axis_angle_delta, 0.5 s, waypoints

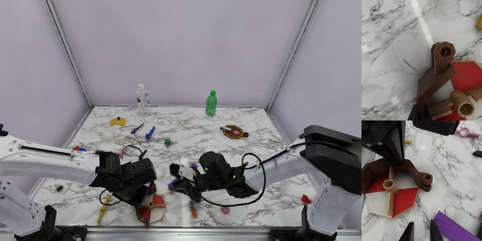R 152 12 72, 13 85 -52, 99 -15 0, 14. L 126 147 47, 24 -10 -97, -39 -92 0, 7. Camera -174 1 659, 77 -1 -64, 0 -100 1

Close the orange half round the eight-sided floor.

right position: 6.8 -4.2 2.2; rotation: -0.39 -0.01 -0.92 14.6; gripper: 1.4
left position: 0.0 0.0 0.0; gripper: 0.0
